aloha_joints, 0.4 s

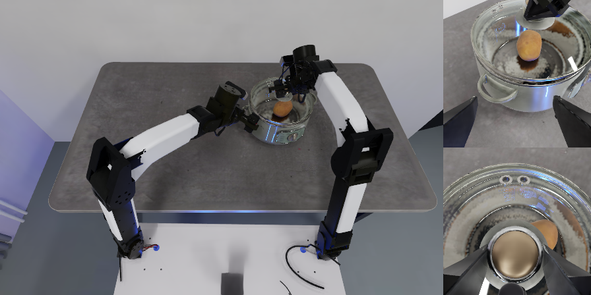R joints 12 113 112 -53 -1 -1, 501 -199 198, 54 12 -84, 22 -98 0, 45. L joints -43 102 85 -17 -3 -1, 391 -52 212, 61 -53 -59, -65 -76 0, 71. Camera -133 31 834, 53 -1 -85, 0 -100 1
[-0.755, 1.784, 1.486, -0.303, -0.048, -0.016, 0.81, 0.208, 1.967, 1.948, -0.919, -0.024, -0.019, 0.52]

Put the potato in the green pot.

[-0.755, 1.783, 1.486, -0.303, -0.049, -0.017, 0.82, 0.208, 1.955, 1.871, -0.846, -0.013, -0.009, 0.00]
